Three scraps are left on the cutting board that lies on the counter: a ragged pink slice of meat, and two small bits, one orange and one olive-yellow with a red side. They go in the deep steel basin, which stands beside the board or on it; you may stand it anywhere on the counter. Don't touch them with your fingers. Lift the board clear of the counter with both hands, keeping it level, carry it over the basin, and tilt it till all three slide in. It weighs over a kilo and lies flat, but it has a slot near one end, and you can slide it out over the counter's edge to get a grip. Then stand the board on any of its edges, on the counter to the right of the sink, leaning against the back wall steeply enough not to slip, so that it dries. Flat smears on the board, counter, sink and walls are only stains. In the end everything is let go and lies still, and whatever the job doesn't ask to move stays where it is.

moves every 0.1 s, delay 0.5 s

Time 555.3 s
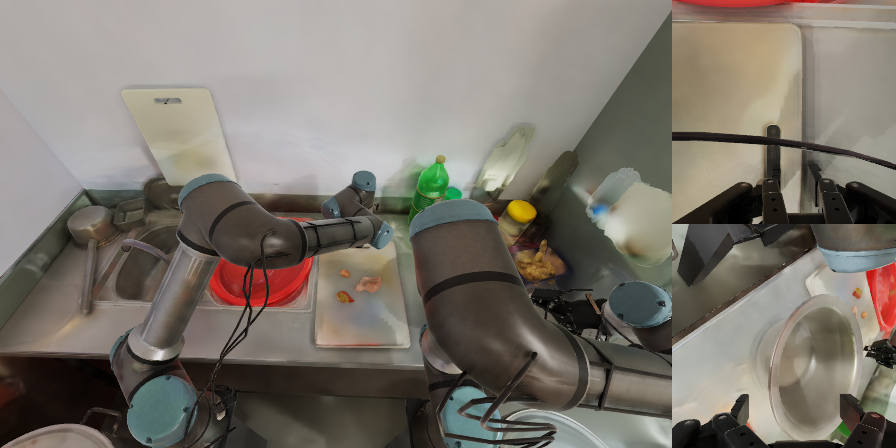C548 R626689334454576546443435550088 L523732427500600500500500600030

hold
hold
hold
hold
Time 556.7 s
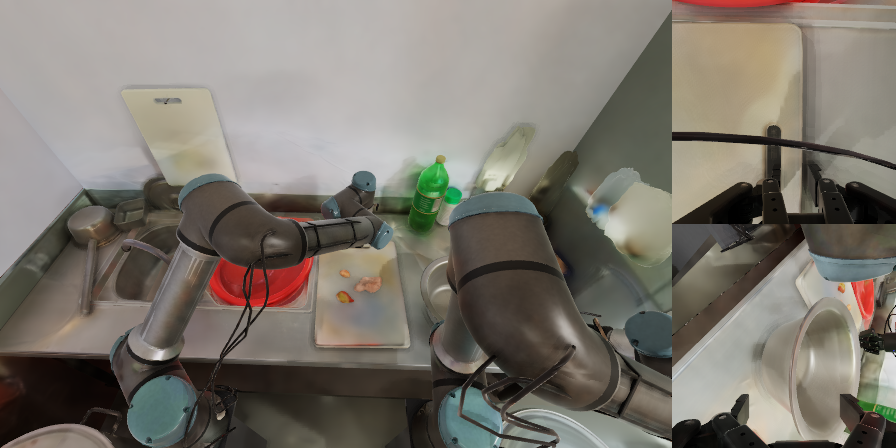C548 R625694331451570552452429551072 L523732427500600500500500600030

R490515511 L500499499500500500470
R489516512 L500499499500500500470
R489517512
R488517513 L500499500500500500479
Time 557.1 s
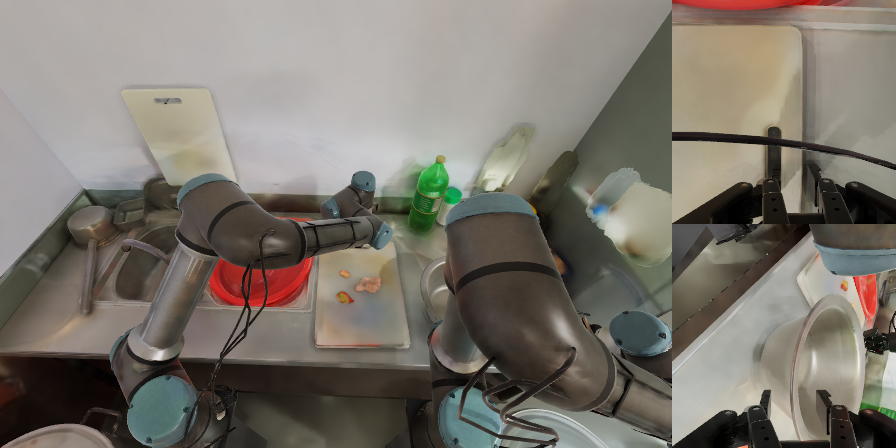C548 R622698333451570552452429551047 L522731427500600500500500600029

R491513510 L500499500500500500479
R494509507 L501499500500500500479
R496505504
R498503502500500500460
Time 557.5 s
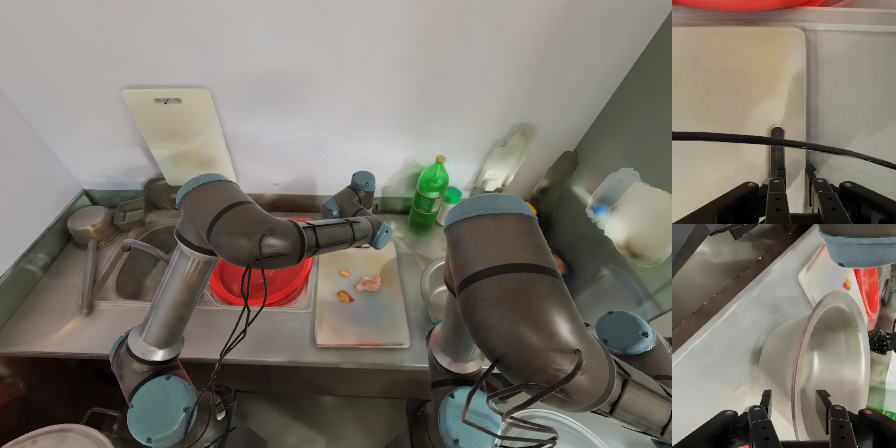C548 R620701336451570552452429551047 L522731427500600500500500600021

R499501501500500500460
R500500500500500500460
hold
R501499499500500500470
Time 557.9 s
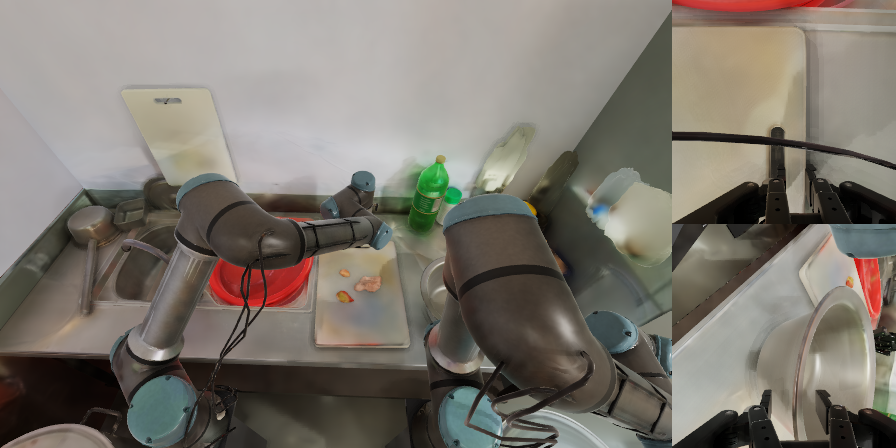C548 R618704338451570552452429551047 L522731426500600500500500600021

R501499499500500500485
R501499498500500500486
R501499499500500500486
hold
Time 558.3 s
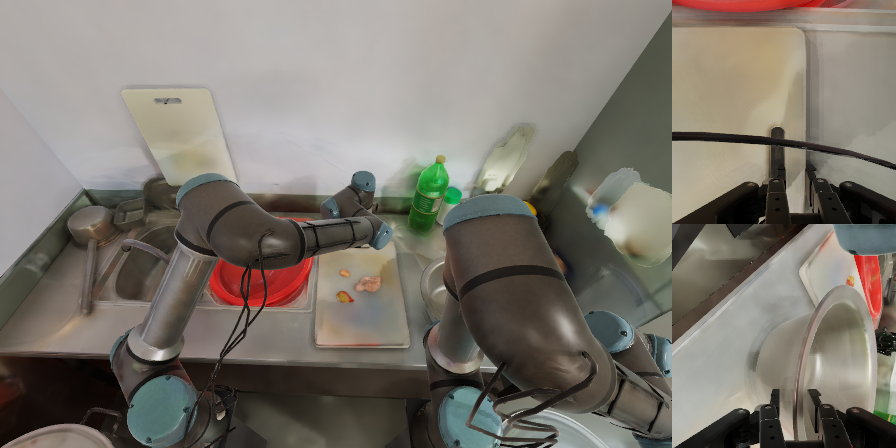C548 R617705339451570552452428551015 L522731426500600500500500600021

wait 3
R501494499
R501488499 L499499500
R500482500
R501479500
R500478501 L499498500
R500479501 L499498500
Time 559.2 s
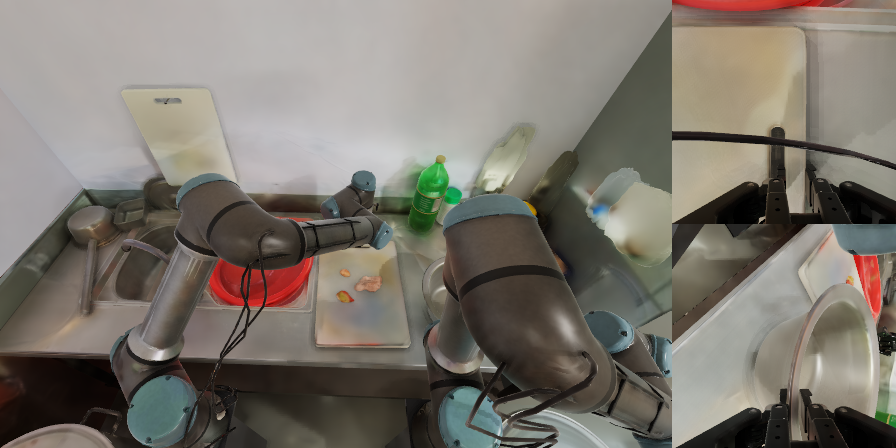C548 R617705339451570552452428551015 L523731427500600500500500600021

R500480501 L499498500
R501482501 L499498500
R501483501
R501485501
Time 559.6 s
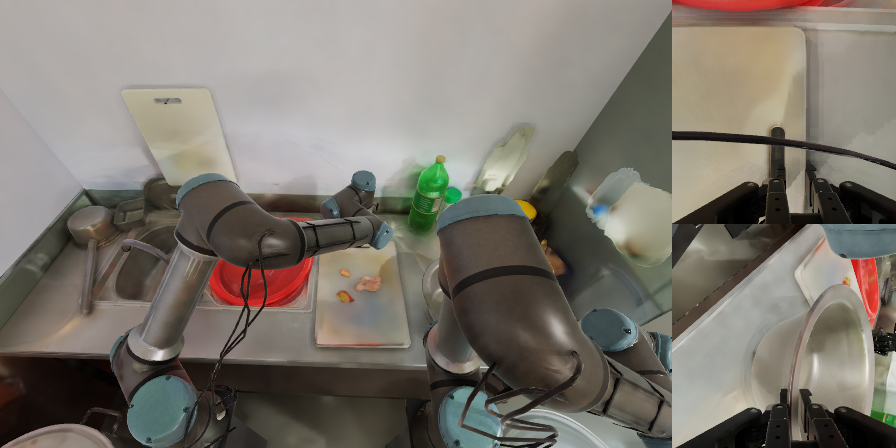C548 R617701339451570552453428551014 L523731427500600500500500600021

R501487500 L500499500
R501488500
R501489500 L501499500
R501490500
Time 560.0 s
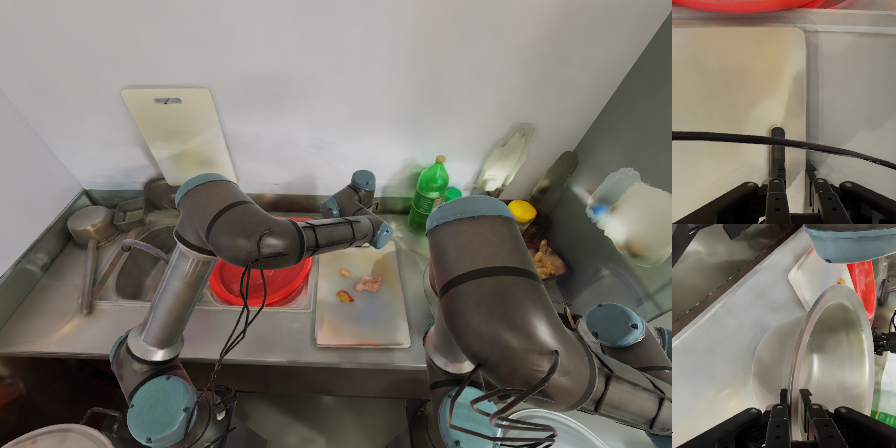C548 R617697339451570552453428551014 L522730427500600500500500600021

R501490500 L501499500
R501491500
R501491500 L501499500
R501492500
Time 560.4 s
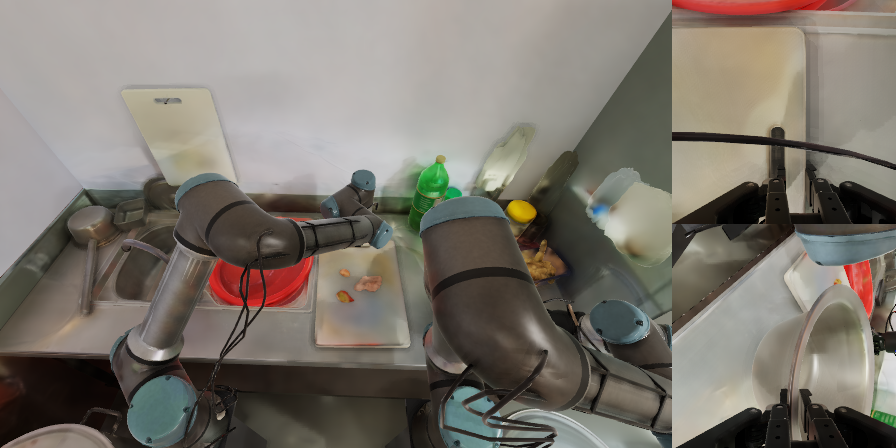C548 R617694339451570552453428551014 L522730426500600500500500600021

R501492500
R501493500 L500499500
R501493500
R501494500
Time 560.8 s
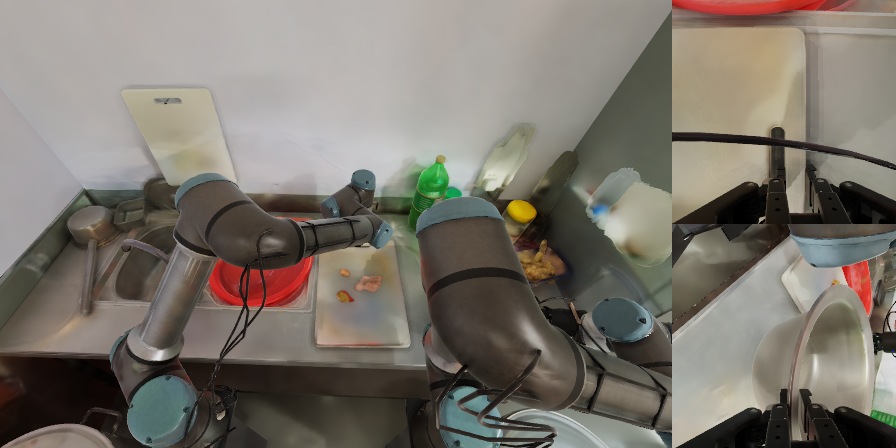C548 R617692339451570552453428551014 L522730427500600500500500600021

R501494500
R501494500
R501494500
R501493500
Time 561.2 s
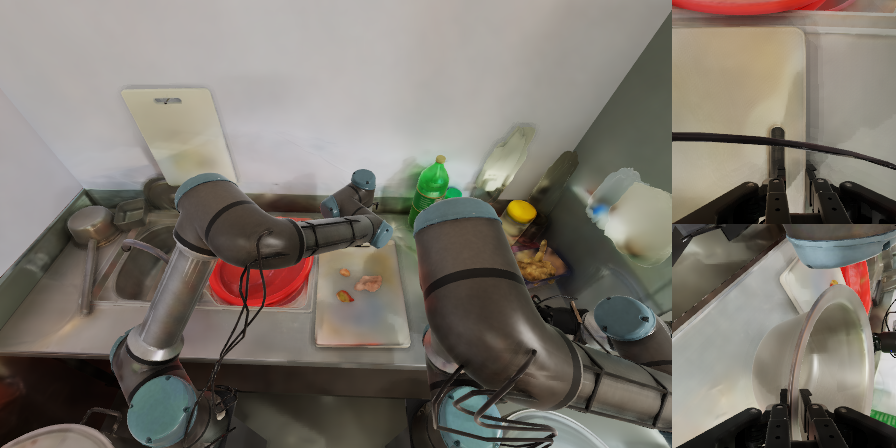C548 R616691340451570552453428551014 L522730427500600500500500600021

R501493500
R501493500 L500500500
R501494500
R501495500
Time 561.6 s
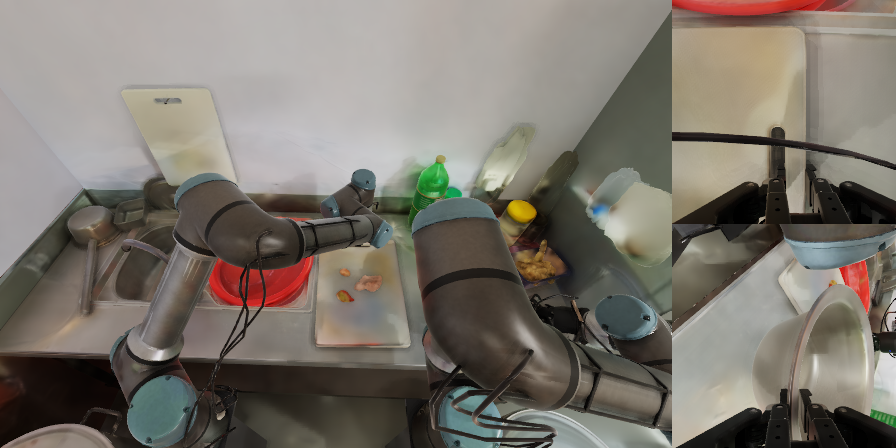C548 R616690340451570552453428551014 L522729427500600500500500600021

R501496500
R501497500
R501498500
hold
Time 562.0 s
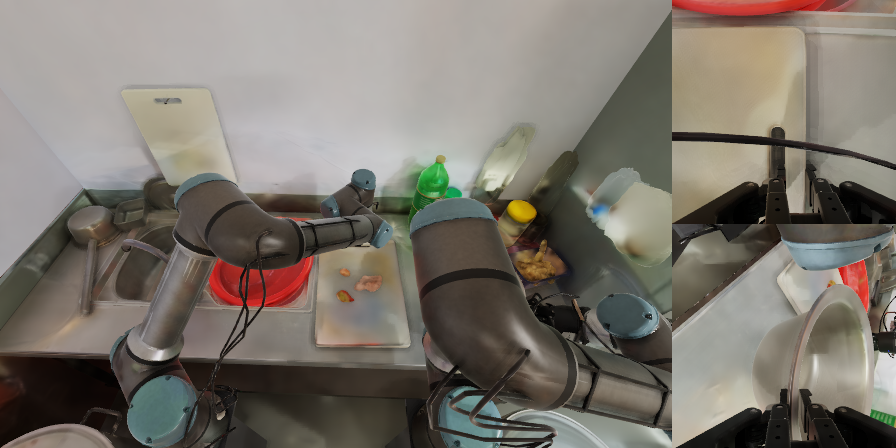C548 R616689340451570552453428551014 L522729427500600500500500600021

hold
hold
hold
hold
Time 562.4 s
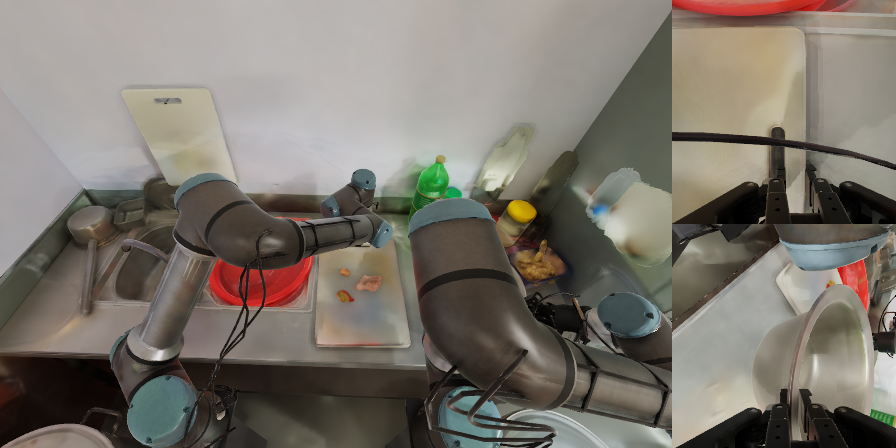C548 R616688340451570552452428551014 L522729427500600500500500600021

R496500504 L503500500500499500490
R491500508 L506500499
R488500511 L508500499500497500490
R484501513500499500490 L511501498
R483501514 L512502498
R481501515 L514502498
R481501516500498500490 L515502498500498500490
R483501514 L513502498
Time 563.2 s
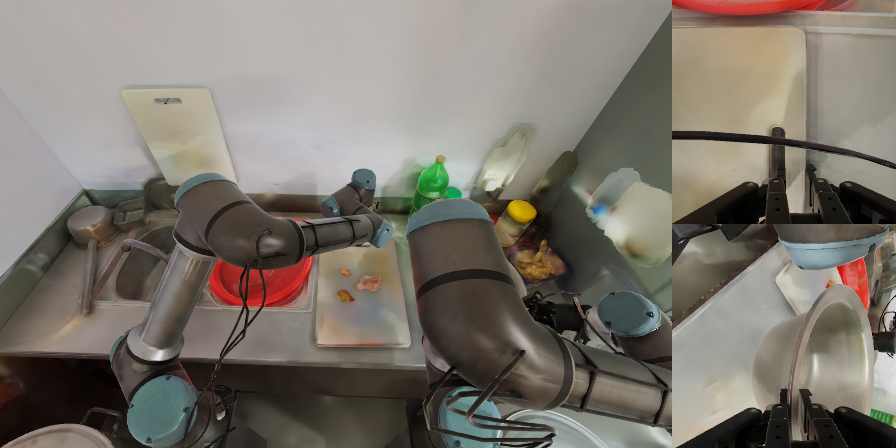C548 R616688341451570552452429551014 L523729427500600500500500600021

R482501515 L513502498500498500490
R482501515 L514502498
R481501515 L514502498500498501490
R481501516500499501490 L515502498
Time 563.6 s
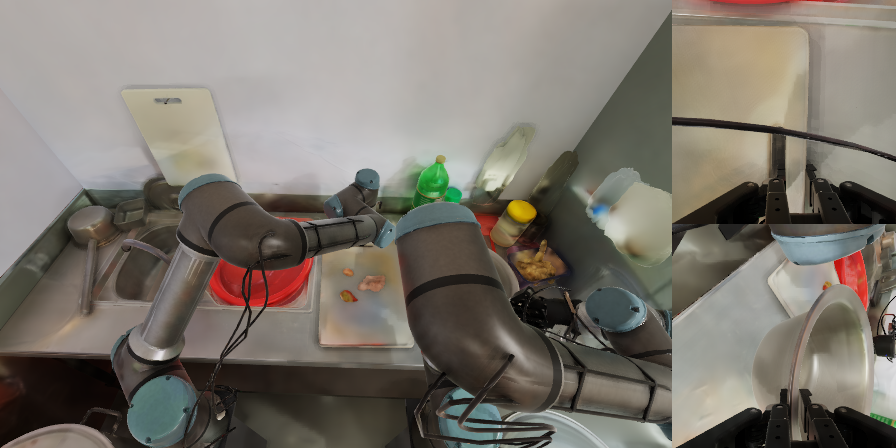C548 R612688344451570552452429551014 L526729426500600500498500600021

R483501514 L513502499500498501490
R482501513500498501490 L513502499
R481501513 L514502499
R479501512 L514502498
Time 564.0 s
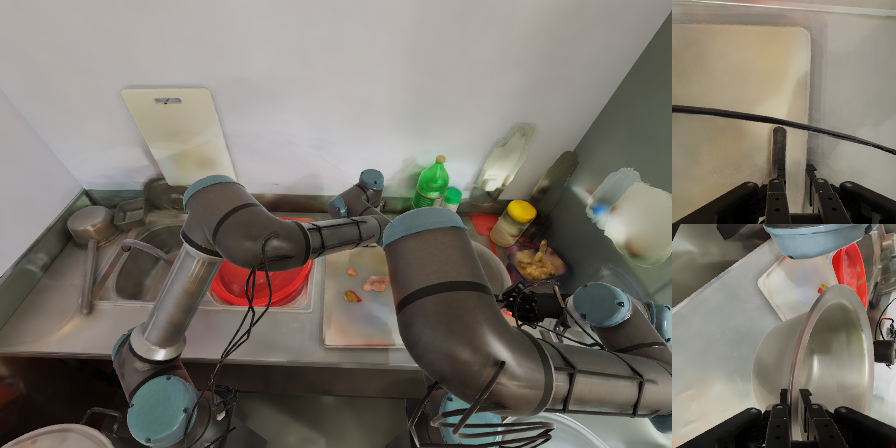C548 R608688348450570551451429550014 L530729426501600500496500600021

R478501513500498500490 L515502498
R480501511 L513502498
R480501510500498500490 L513502498
R479501509500497500490 L514502498
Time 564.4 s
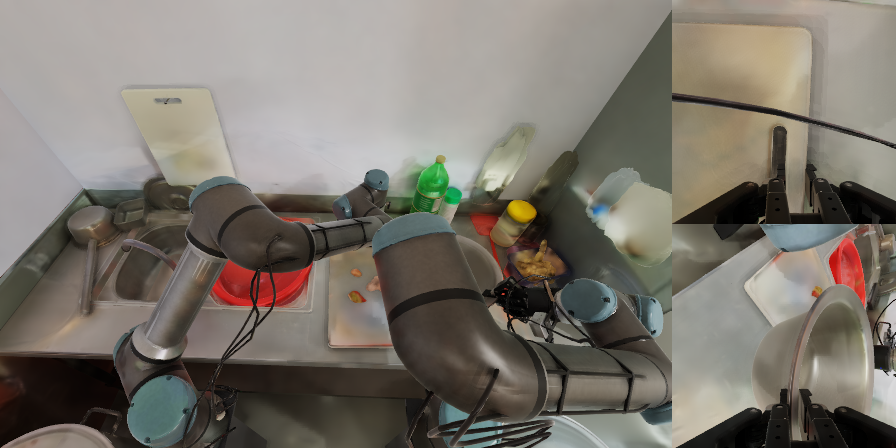C548 R604688351450570551451428549014 L533729426500600501495499600021

R477501508 L514501498
R476501508500497500490 L515501498
R478501506 L513502498
R478501505500497500490 L514502498
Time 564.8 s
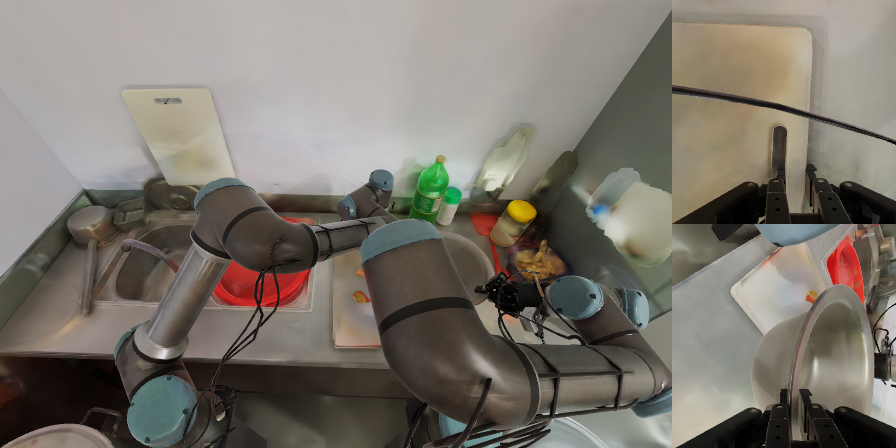C548 R599688354449570550450428549014 L536729426500600501495499600021

R477501504500497500490 L514502498
R476501503500497500490 L514502498
R475501502499496501490 L515502498
R478501502499497501490 L513502498
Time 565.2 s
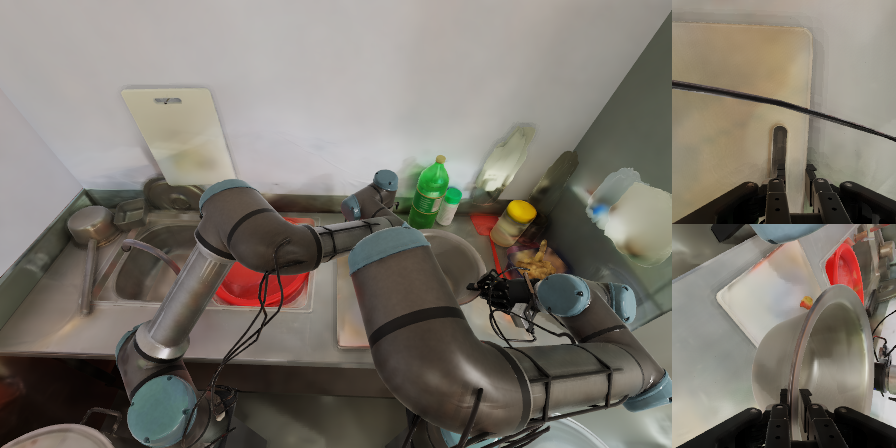C548 R594688356448570549449429547014 L540729426500600501495499600021

R477501500499497501490 L513502498
R477501499500497500490 L514502498499501500490
R476501498500496500490 L514502498
R475501497500496500490 L515502498
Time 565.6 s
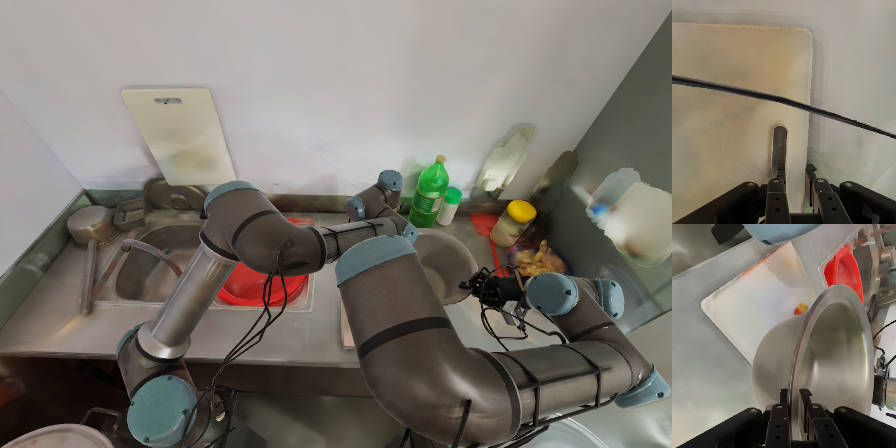C548 R589688357447570548447429546014 L543729425500600501495499600021

R477501497500496500490 L514502498
R477501497500496501490 L514502498
R477501496500495501490 L514502498
R476501496500495501490 L514502498
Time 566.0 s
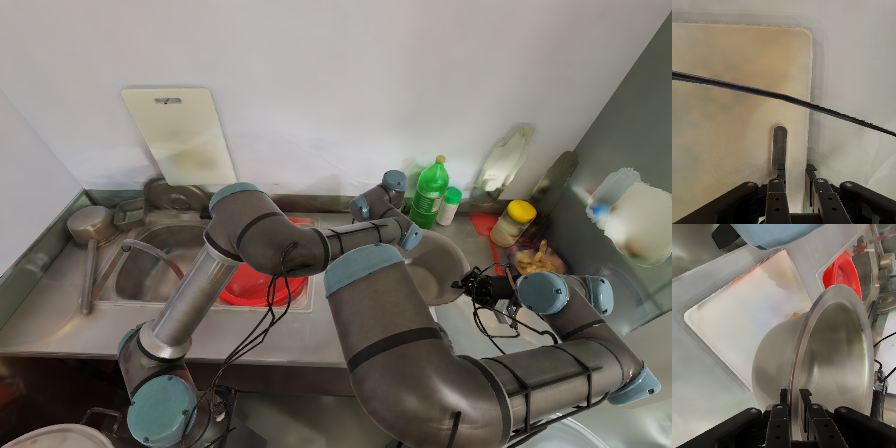C548 R584688357445570546446429545014 L546729425500600500495500600021

R475501496500495500490 L515502498
R477501496500495500490 L513502498
R477502496500495500490 L514502498
R477502495500494500490 L514502498
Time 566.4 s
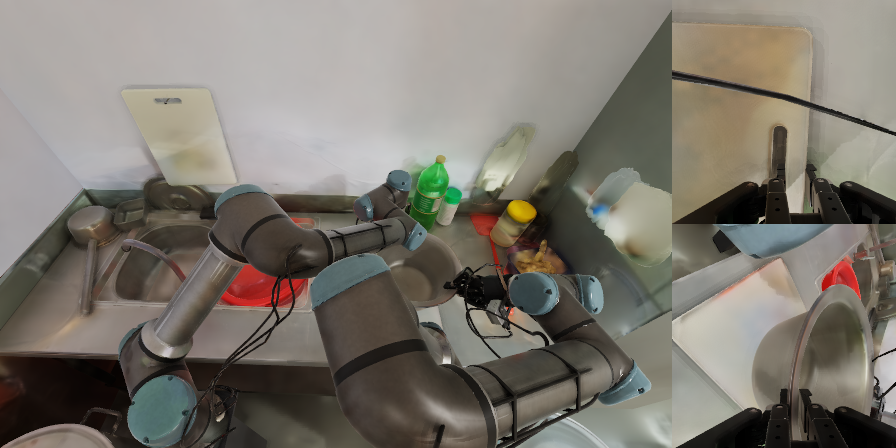C548 R578688356444570544445429543014 L550729425500600500495500600021

R476502495500493500490 L514502498
R475502495499493500490 L515502498
R477502496499493500490 L513502498
R477502496499492500490 L513502498
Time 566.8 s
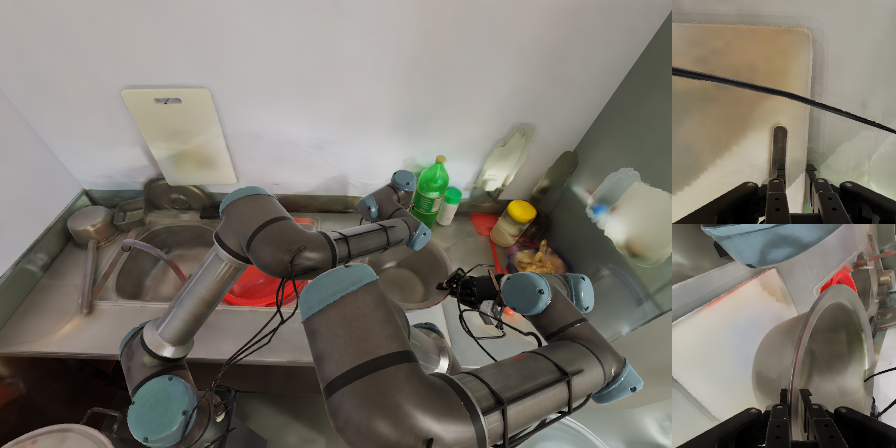C548 R573688355442570542443429541014 L553729425500600500496500600021

R476503496500491500490 L514502498
R476503495500490501490 L514502498500501500490
R475503495500489501490 L515502498
R478503495500490501490 L513502498
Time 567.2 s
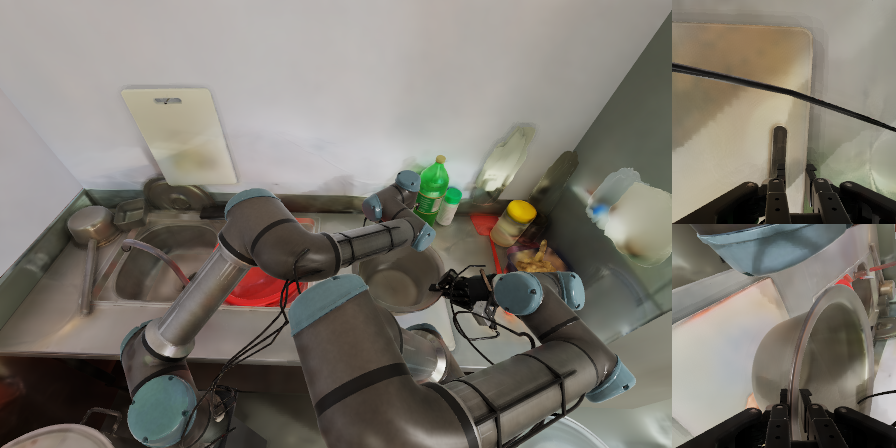C548 R567688354440570539441429538014 L557729425500600500496500600021

R477503495500489500490 L514502498
R477503495500488500490 L515502498
R476503496500487500490 L517502498
R477503496499487500490 L517502498
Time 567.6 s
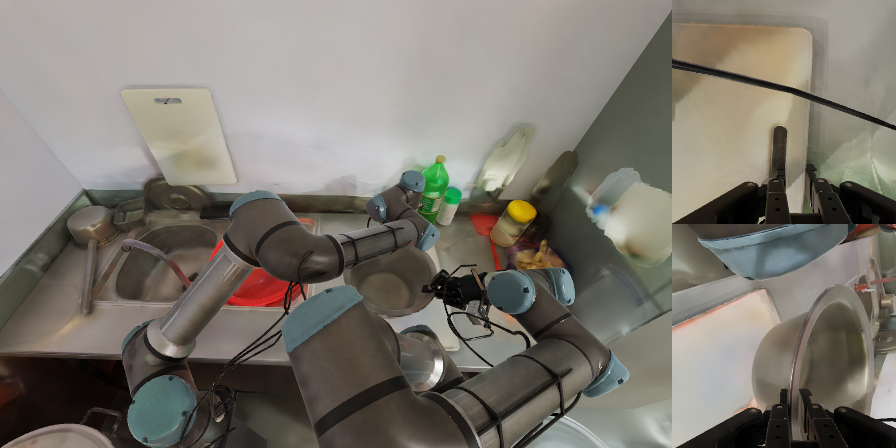C548 R562688353437570534438429533014 L560729424500600500496500600021

R477503496499486500490 L515502498
R477503496499485500490 L513502498
R476503496500485500490 L511502498
R478503496500485500490 L509502498
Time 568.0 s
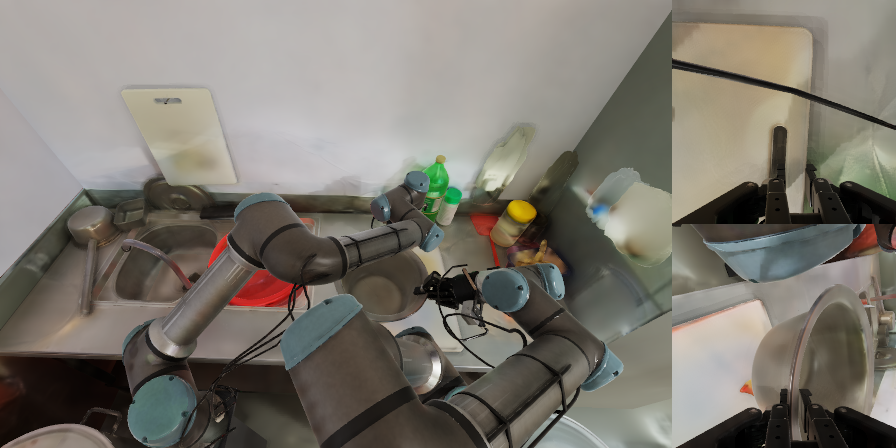C548 R556689352434570528436428527014 L564729424500600500496500600021

R477503496500486500490 L507502498
R477504495500486500490 L504502499
R477504495500486500490 L502502499
R477504495500486500490 L501502499
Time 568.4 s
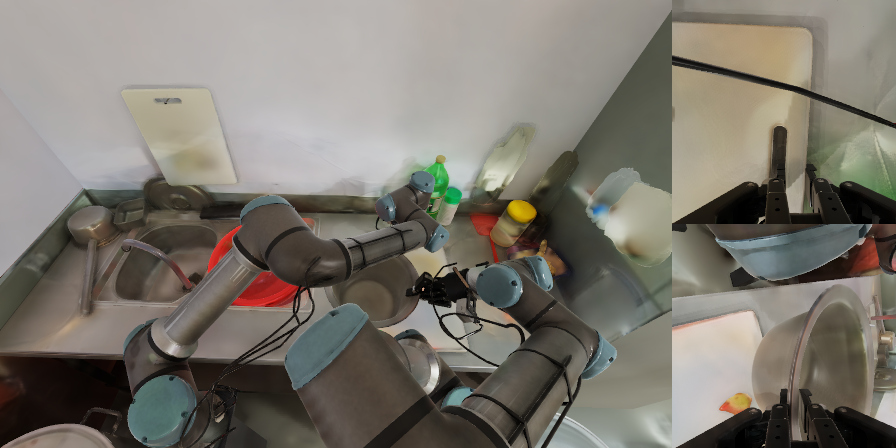C548 R551690351431570520433429520014 L567729424500600500496500600021

R478506494500488500490 L500502499
R478507493500490500490 L500502499
R478509492500492500490
R478510491500494500490
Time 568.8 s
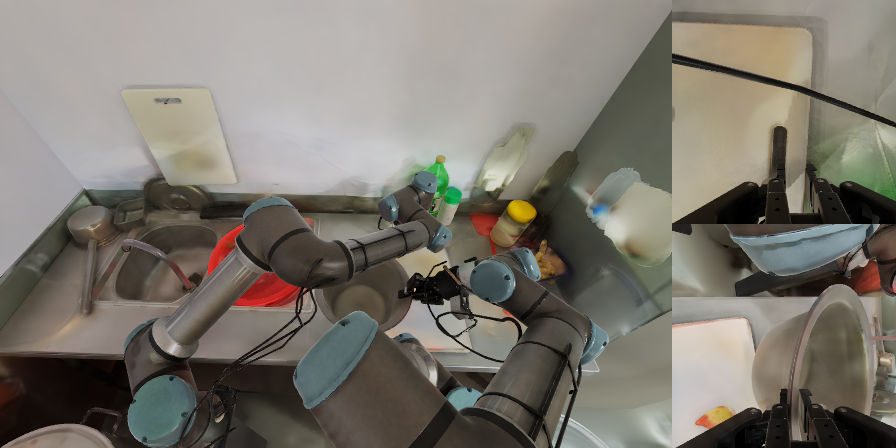C548 R545690350429570512431428512014 L569729424500600500496500600021

R481510491500495500490
R482511491
R482511490
R482512489
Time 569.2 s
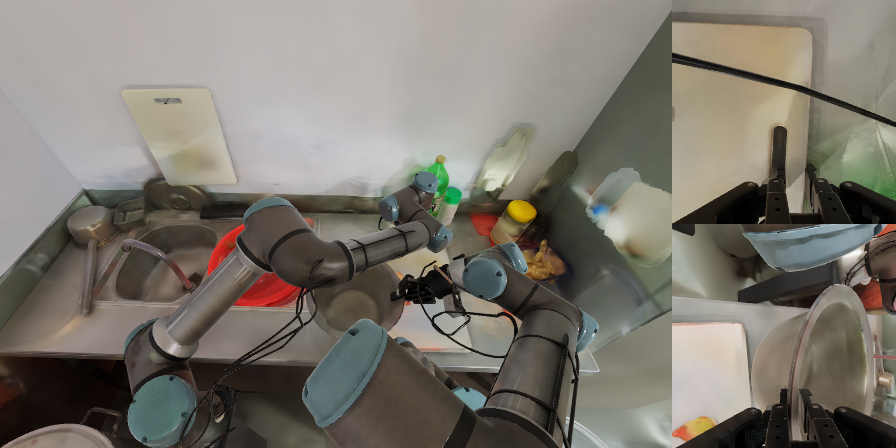C548 R540691349429570505430429505014 L569729424500600500496500600021

R481513489
R483512490
R486515492
R489518493
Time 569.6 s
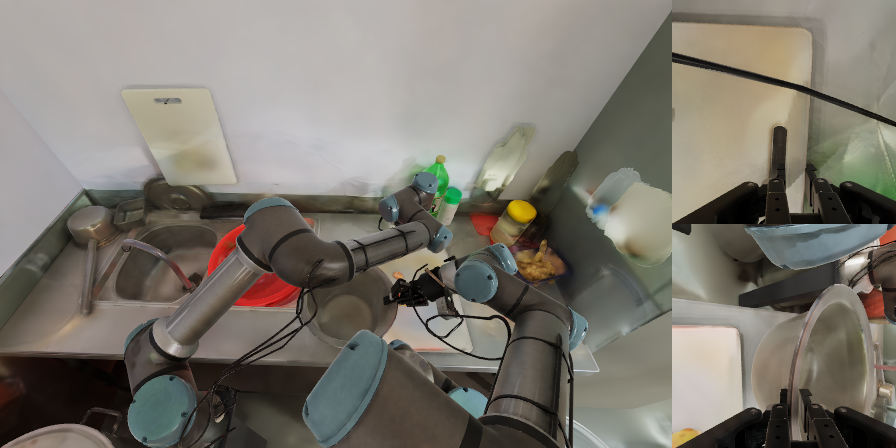C548 R536694347429570503430429502014 L569729423500600500496500600021

R491520494
R493519496
R495517497
R497514498
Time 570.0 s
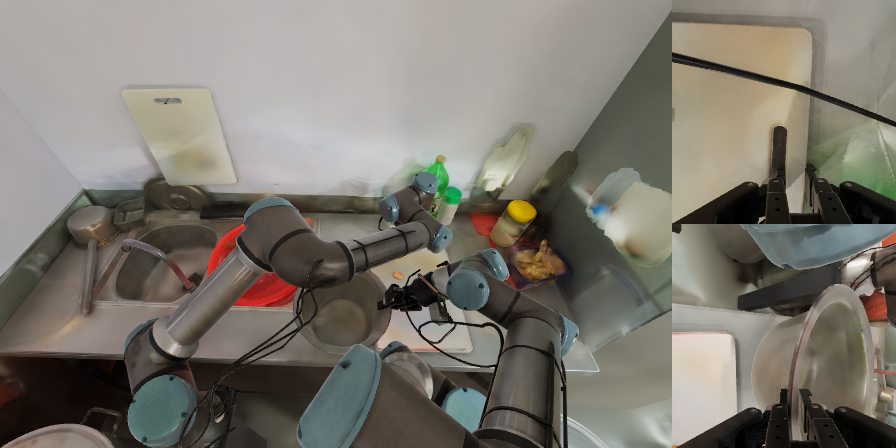C548 R532697345429570502430429502014 L569729423500600500496500600021

R498511498
R499507499499500500532
R499504499499500500532
R500502499499500500532
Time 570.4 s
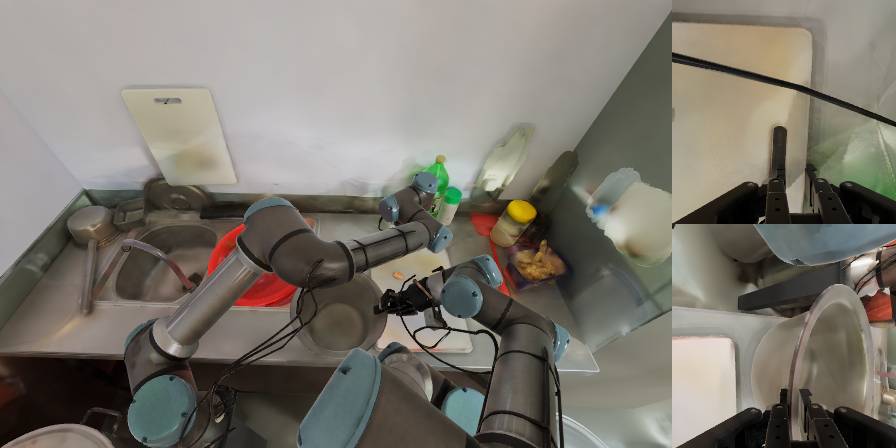C548 R530701344429570502430429502014 L569729423500600500496500600021

R500501499499500500532
R501500499500500500520
R502499499
R507494499
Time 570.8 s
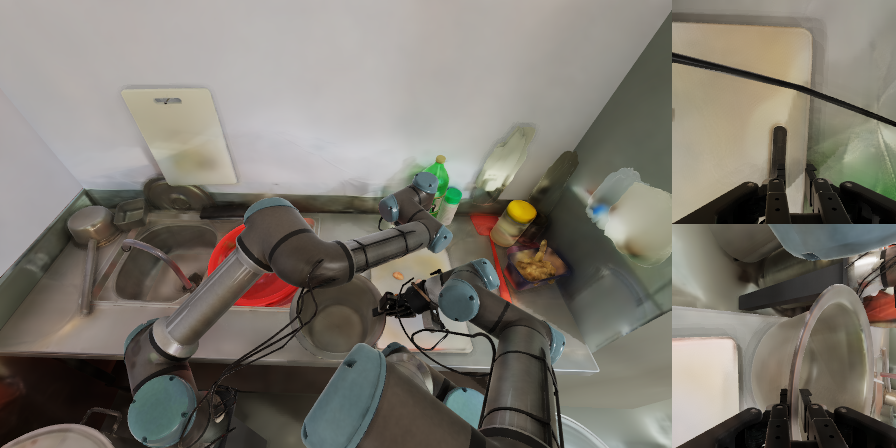C548 R530703343429570502430429502014 L569729423500600500496500600021

R511490499
R514487499
R516486498
R515486498
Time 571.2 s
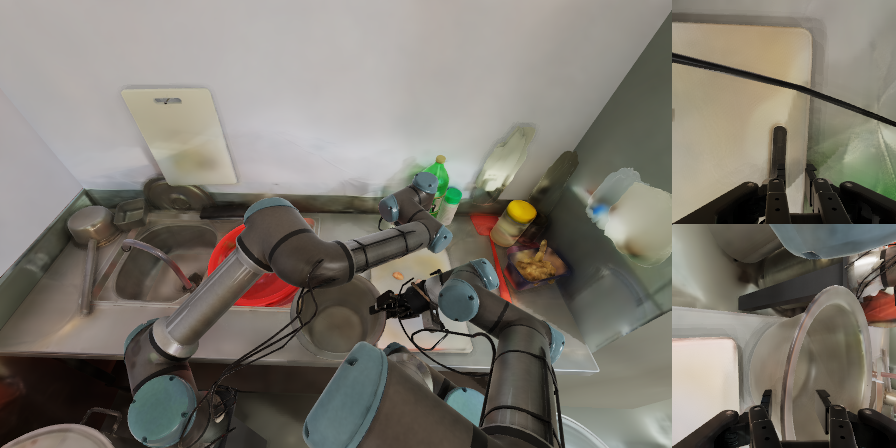C548 R530703343429570502430429502046 L569729423500600500496500600021

R514487498
R513487499
R513488499
R512489499
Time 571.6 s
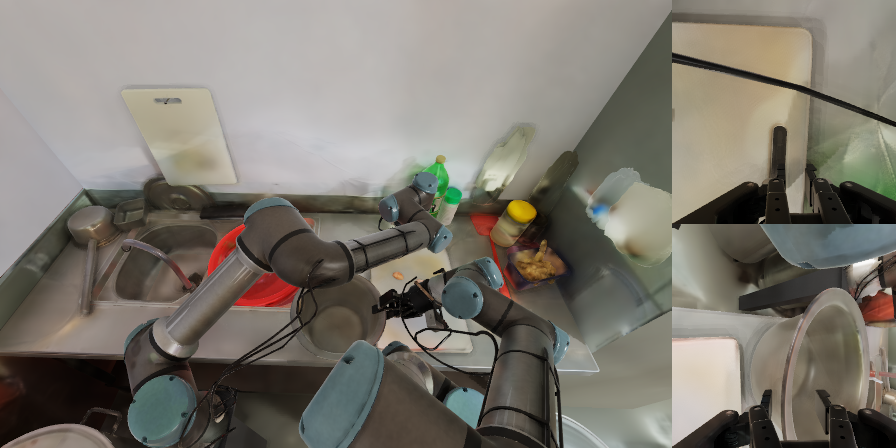C548 R532701343429570502430429502046 L569729423500600500496500600021

R511490499
R510491499
R509492499
R508493499
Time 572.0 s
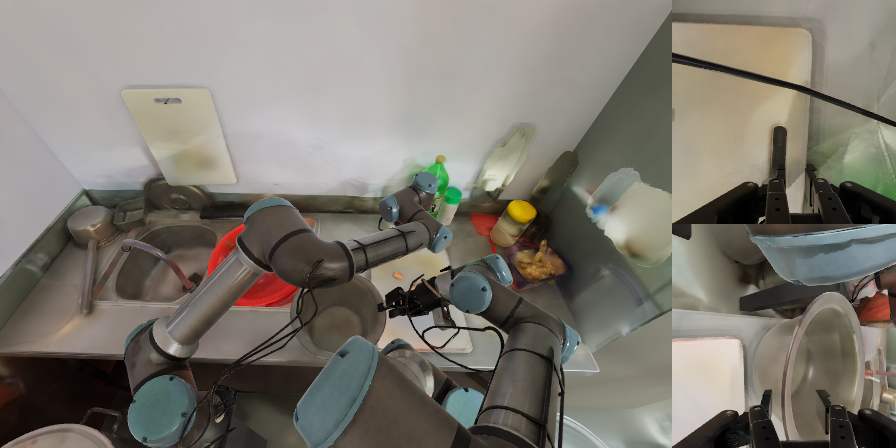C548 R536697343429570502430429502046 L569729423500600500496500600021

R507494499
R506494499
R506495499
R505495499
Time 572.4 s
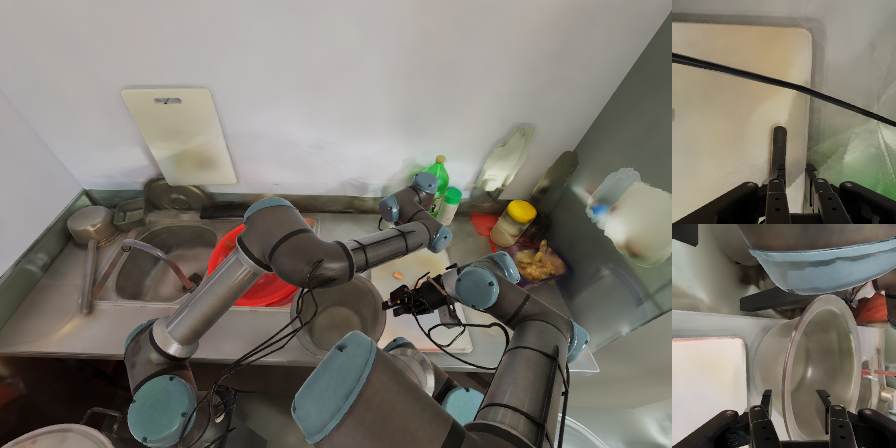C548 R538695343429570502430429502046 L569729423500600500496500600021

R505496500
R504496500
R504497500
R504497499
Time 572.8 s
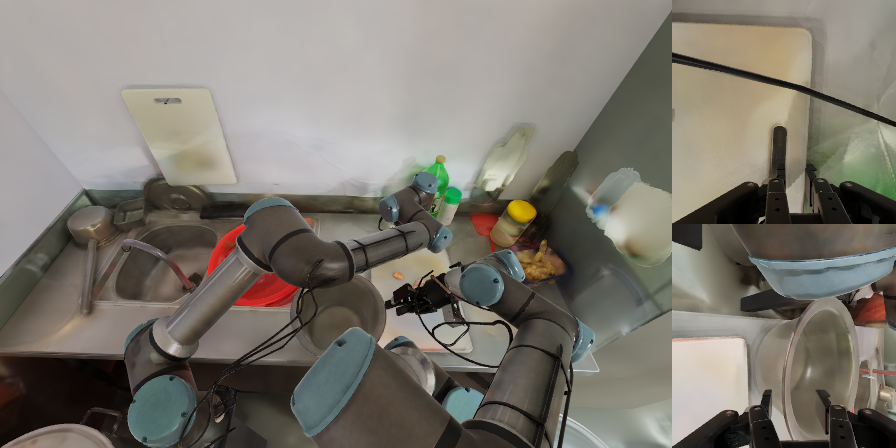C548 R540693343429570502430429502046 L569729423500600500496500600021

R504497499
R504497499
R503497499
R503498499
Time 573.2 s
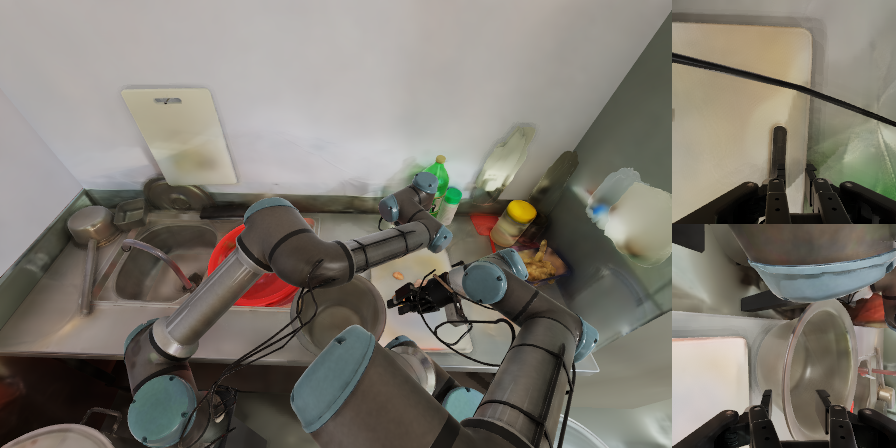C548 R541692343429570502430429502046 L569729423500600500496500600021

R503498499
R503498500
R503497500
R503497500
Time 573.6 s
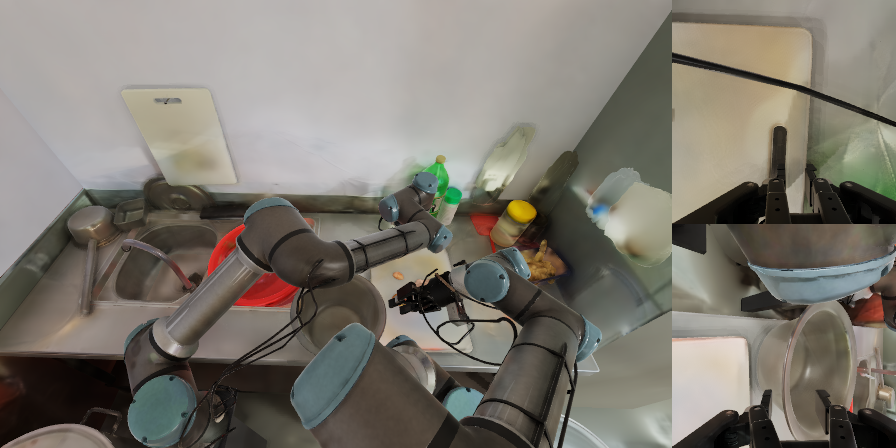C548 R542691343429570502430429502046 L569729423500600500496500600021

R503498499
R502499499
hold
hold
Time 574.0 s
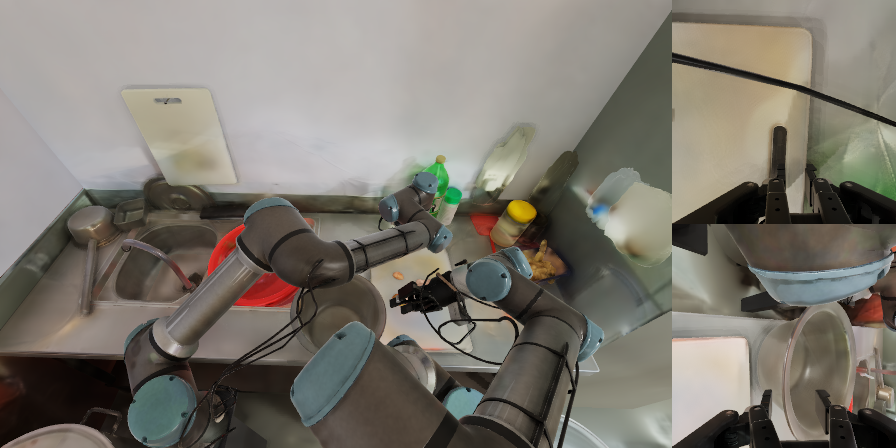C548 R542691343429570502430429502046 L569729423500600500496500600021

hold
hold
R506501498500501501500
R511502497500501503500
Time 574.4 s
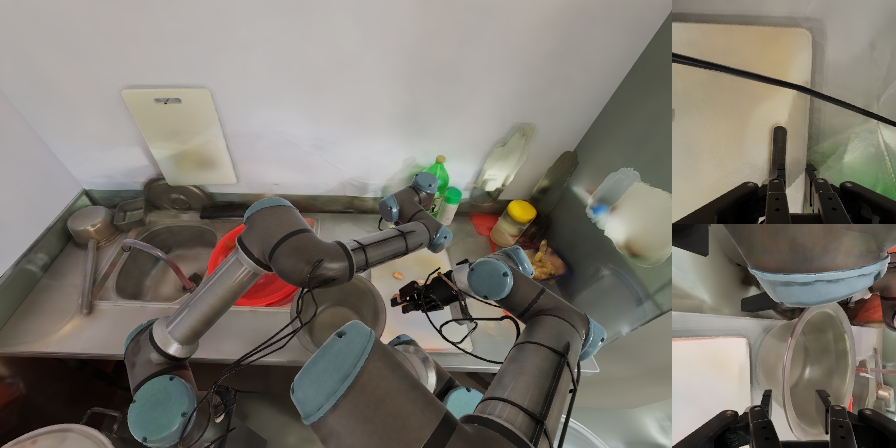C548 R543690343429570502430429502046 L569729423500600500496500600021

R516503495500502504500
R520504494500502504500
R518503495500502504500
R519504494500501504500
R520504494500501504500
R521504494500501505500
R522504494501502505500
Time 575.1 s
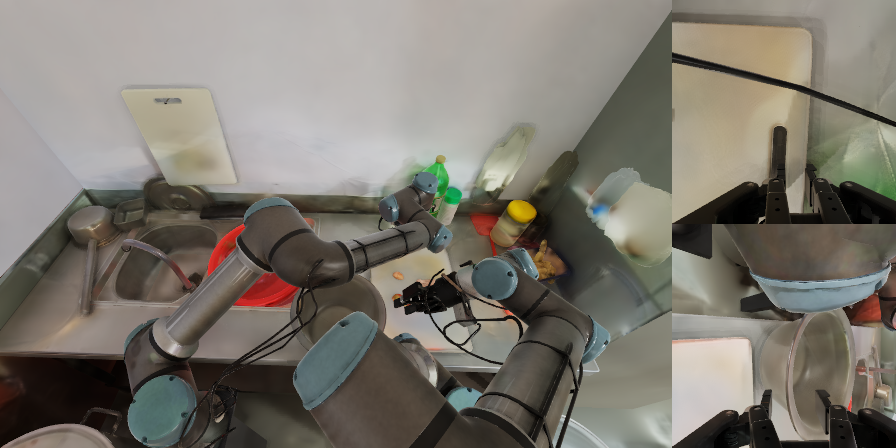C548 R546691342427569503431427503046 L569729423500600500496500600021

R519503494501502504500
R520503494501502504500
R520503494501502504500
R521503494500502505500
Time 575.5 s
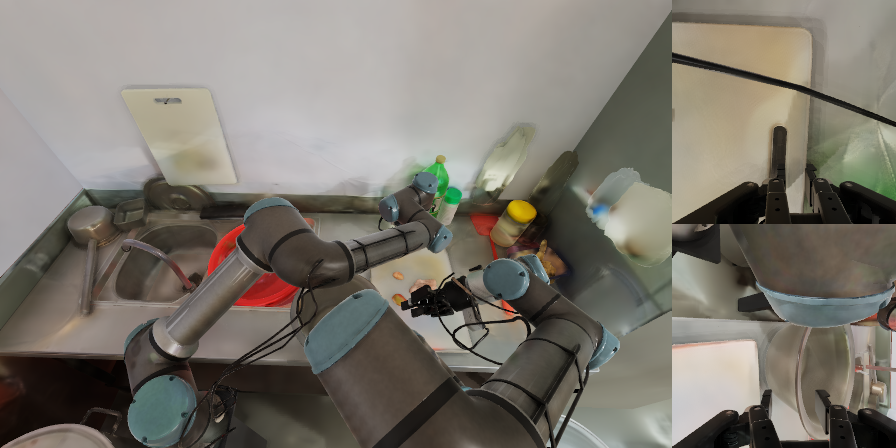C548 R551692341425566504434425503046 L569729423500600500496500600021

R522504494500502505500
R520503495500502504500
R520503494500501504500
R520503494501501504500
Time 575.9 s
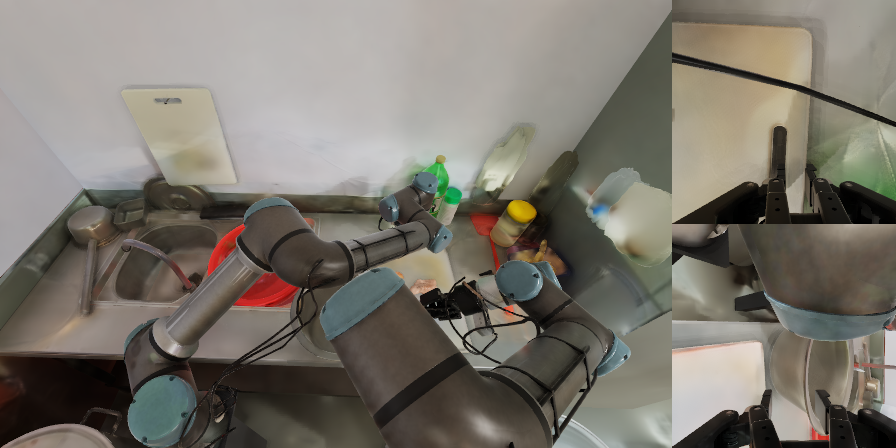C548 R556692339423563506437423504046 L569729423500600500496500600021

R521504494501502505500
R522504494501502505500
R520504495501502504500
R520504494500502504500
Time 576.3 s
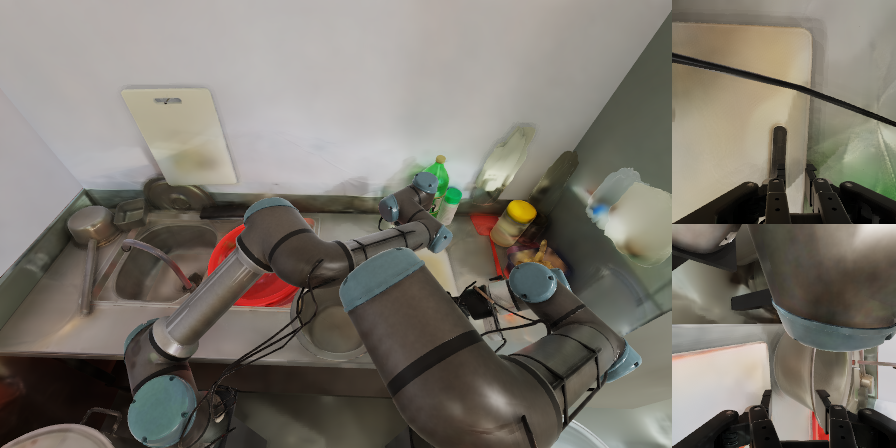C548 R561693338421560507440420505046 L569729423500600500496500600021

R520504494500502504500
R521504493500502505500
R522504493501502505500
R520504494501501504500
